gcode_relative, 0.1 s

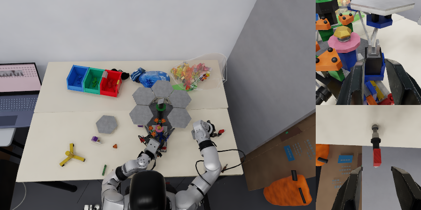R 355 -337 107, 13 -64 -75, 98 19 1, 36. L 310 -55 124, 80 -55 -26, -57 -82 0, 23. Camera -16 -21 1102, 47 -2 -88, -1 -100 1

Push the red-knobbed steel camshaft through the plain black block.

T1 G91 G1 X0.9 Y-1.9 Z-0.5 A-0.7 B0.1 C-0.3 S35.3
T2 G91 G1 X0.0 Y0.0 Z0.0 A0.0 B0.0 C0.0 S23.4
